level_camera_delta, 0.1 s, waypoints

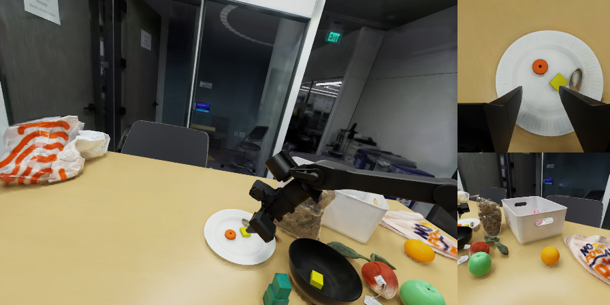R 136 347 435, -45 87 22, 43 0 90, 50. Camera 431, 6 32 95, 98 -19 0

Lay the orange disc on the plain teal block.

R478521515501500503499
